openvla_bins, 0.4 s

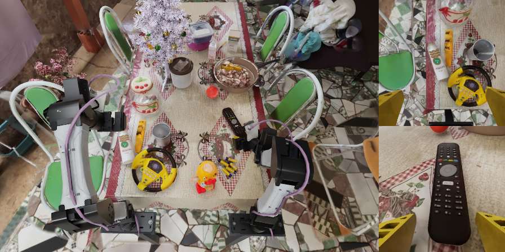R 250 44 1052, -35 -39 85, 91 -35 22, 71. L -284 -10 760, 3 8 100, 100 -2 -3, 94. Camera 945, -1 -53 -85

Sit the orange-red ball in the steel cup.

102 71 128 111 141 136 210 128 128 128 128 128 128 255
